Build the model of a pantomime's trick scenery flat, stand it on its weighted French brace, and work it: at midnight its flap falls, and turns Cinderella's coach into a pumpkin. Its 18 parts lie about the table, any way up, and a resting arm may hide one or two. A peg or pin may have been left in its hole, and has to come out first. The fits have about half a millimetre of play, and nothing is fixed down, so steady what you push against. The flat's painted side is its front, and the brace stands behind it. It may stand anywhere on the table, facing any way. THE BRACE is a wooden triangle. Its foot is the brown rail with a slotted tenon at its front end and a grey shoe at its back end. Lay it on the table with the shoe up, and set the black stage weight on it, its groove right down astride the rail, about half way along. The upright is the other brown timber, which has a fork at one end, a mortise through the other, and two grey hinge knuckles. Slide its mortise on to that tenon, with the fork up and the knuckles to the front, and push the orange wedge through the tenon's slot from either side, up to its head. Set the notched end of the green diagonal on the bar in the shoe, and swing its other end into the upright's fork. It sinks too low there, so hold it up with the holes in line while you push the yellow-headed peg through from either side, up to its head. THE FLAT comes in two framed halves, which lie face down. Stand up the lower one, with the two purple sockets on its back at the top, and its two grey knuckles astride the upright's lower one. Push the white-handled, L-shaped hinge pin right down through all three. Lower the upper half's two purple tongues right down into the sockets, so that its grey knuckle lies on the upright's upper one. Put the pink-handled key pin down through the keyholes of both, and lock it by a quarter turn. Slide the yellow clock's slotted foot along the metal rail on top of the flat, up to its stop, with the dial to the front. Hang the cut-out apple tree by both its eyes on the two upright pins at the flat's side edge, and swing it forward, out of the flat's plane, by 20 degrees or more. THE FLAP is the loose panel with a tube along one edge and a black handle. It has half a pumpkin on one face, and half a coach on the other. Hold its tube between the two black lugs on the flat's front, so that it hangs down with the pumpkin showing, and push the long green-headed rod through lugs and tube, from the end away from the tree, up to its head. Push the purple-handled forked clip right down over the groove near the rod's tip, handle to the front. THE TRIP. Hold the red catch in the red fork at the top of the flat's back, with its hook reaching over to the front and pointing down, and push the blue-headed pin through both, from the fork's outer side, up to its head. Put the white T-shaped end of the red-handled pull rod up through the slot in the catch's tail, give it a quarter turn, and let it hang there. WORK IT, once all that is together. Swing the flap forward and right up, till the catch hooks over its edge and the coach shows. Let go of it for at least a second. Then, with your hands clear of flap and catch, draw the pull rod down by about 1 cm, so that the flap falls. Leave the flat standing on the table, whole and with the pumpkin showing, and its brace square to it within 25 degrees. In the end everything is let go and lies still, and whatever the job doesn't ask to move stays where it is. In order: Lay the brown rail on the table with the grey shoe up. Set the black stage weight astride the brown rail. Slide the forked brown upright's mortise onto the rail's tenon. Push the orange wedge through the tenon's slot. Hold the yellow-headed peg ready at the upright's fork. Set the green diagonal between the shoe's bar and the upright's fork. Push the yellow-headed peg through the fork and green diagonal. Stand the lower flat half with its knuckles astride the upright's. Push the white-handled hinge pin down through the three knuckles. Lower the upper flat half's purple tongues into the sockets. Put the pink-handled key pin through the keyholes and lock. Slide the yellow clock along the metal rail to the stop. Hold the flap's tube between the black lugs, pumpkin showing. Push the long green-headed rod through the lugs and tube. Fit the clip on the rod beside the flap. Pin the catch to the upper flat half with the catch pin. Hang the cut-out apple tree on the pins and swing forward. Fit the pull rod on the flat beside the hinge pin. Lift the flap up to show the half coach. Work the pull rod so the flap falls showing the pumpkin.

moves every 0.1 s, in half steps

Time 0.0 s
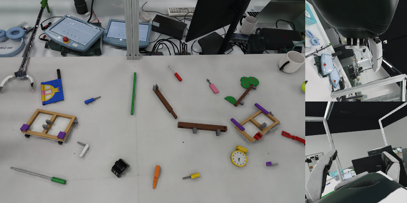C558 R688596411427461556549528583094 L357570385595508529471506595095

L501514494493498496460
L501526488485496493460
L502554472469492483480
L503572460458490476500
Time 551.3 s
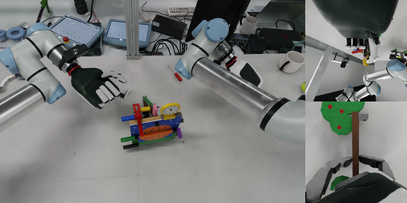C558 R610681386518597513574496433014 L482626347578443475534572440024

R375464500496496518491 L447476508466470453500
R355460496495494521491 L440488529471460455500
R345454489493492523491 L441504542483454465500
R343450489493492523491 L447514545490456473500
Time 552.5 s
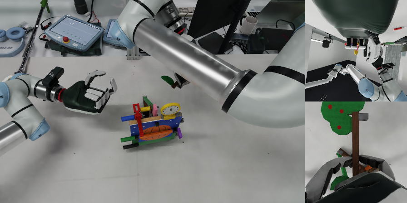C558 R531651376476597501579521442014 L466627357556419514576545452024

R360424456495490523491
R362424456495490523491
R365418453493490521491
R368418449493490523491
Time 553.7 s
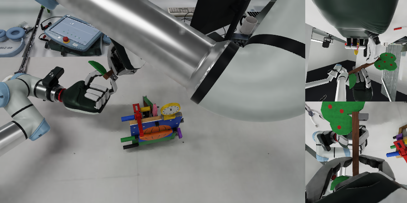C558 R474614352445582487576543451014 L466627357556419513576545452024

R482484488
R491492494
hold
hold
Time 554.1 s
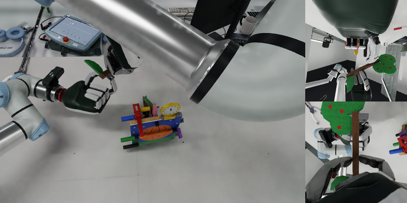C558 R472612351443581486576544452014 L466627357556419513576545452024

hold
hold
L506486499500502502500
L513474497
L519462498499502504500
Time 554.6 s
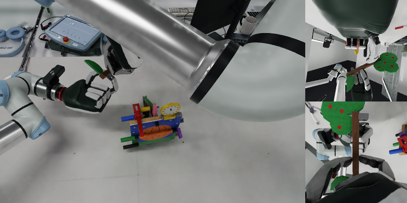C558 R472612351443581486576544452014 L468624356557419513575545451024

L518460502
L517464506
L517468506
L515476506
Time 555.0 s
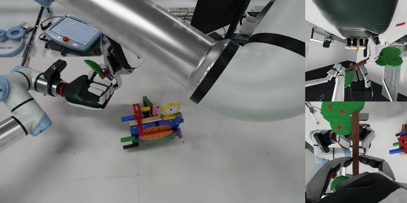C558 R472612351443581486576544452014 L472618357558420513574546451024

L509480504
L503490505
L499494504
hold
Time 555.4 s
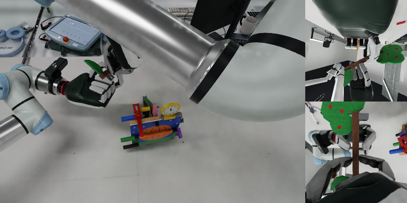C558 R472612351443581486576544452014 L473616357558420513574546451024

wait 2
L500498502500500500494
L502496500500500500494
L504496501500500500487
L506496499500500500488
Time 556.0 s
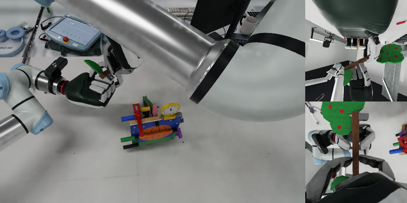C558 R472612351443581486576544452014 L473616357558420513574546451015

L504496501500500500486
L502498500500500500490
L502498500500500500491
L502498500500500500491
L502498500500500500491
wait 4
R500502500500500500514
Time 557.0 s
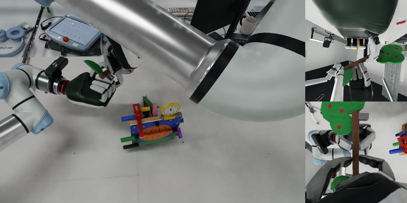C558 R472612351444581486576544452014 L474616357558420513574546451013

R500502500500500500507
hold
hold
hold
hold
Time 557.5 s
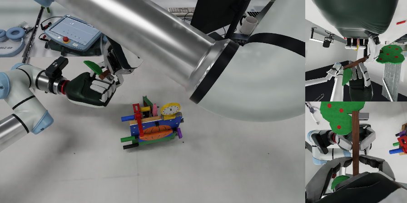C558 R472612351444581486576544452014 L474616357558420513574546451013

R500496502500500500515
R502492502500500500515
R503492503500500500508
R502492502
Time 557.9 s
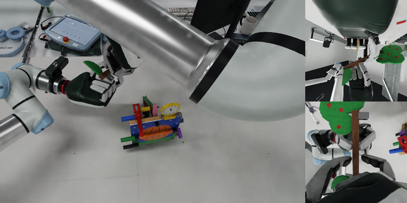C558 R472612351443581486576544452023 L474615357558420513574546451013

R501494504
R503496505
R503496505
R502494502
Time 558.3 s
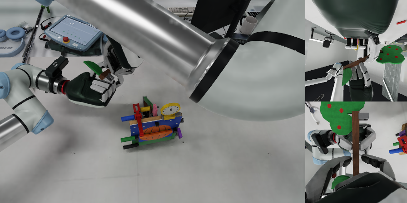C558 R472612351443581486576544452023 L474615357558420513574546451013

R502496502
hold
hold
hold
R510490502
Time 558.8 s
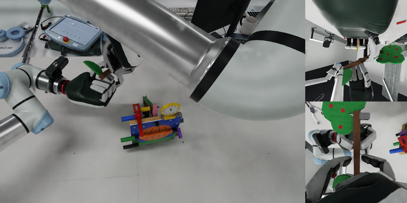C558 R472611351443581486576544452023 L474615357558420513574546451013

R518478504
R525464506
R529460507
R527464506
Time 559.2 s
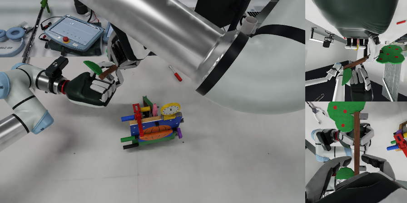C558 R476605352443581486576544452023 L474615357558420513574546451013

R521472505
R512488503
R506496501
hold
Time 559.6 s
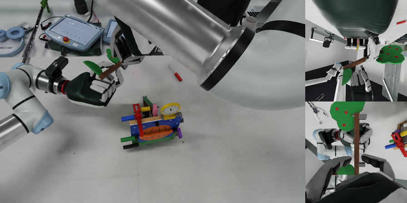C558 R478602353443581486576544452023 L474615357558420513574546451013

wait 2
R496506501498512500495 L502504484499508504491
R489510502498522502495 L501510467500514508491
R478518507498544502500 L503528433504528519491
R469520509499558504500 L502540412508538527491
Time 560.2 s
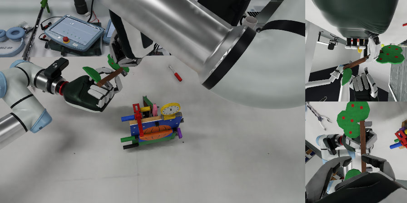C558 R476604354441581496565544439023 L474618349565424505564551443013

R469528518495576503500 L498564399514544538491
R470530524491582502500 L495580406519542543491
R473528531487586501500 L491602430529534552491
R476524534486586499500 L488616454539528556491
